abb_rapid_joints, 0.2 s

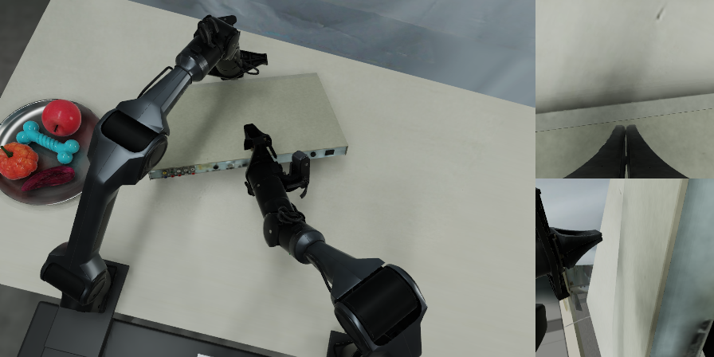R joints 25 108 -48 33 -31 71, 348 50 128, 76 48 -43, -36 -23 -90, 100. L joints -19 136 -120 -1 62 -37, 530 146 91, 29 -8 -95, 37 -91 19, 0. Camera -1 6 953, 34 -1 -94, 28 -96 11
T_ROB_R: MoveAbsJ [25.2,108.3,-48.2,33.2,-31.0,70.8], vmax, fine, tool0;
T_ROB_R: g_MoveTo 99.8;
T_ROB_L: MoveAbsJ [-19.1,135.6,-119.9,-0.5,62.2,-37.4], vmax, fine, tool0;
T_ROB_L: g_MoveTo 0.0;

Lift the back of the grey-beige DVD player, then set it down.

T_ROB_R: MoveAbsJ [26.6,111.9,-44.0,27.8,-40.9,77.9], vmax, fine, tool0;
